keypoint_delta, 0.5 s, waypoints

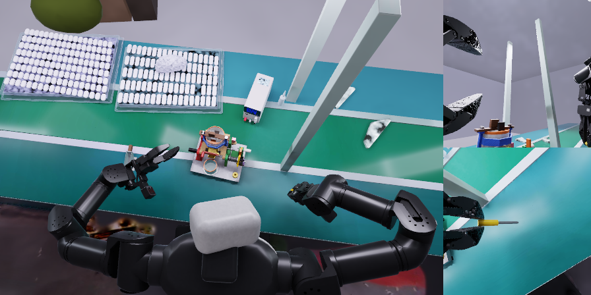R 312 1263 246, -7 96 26, -71 14 -69, 13. L -192 1071 388, 83 -39 41, 33 92 21, 75. Camera 1389, 0 94 34, 100 0 0

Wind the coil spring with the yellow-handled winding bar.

R452463492459488520473482542 L500500500501505500498496499
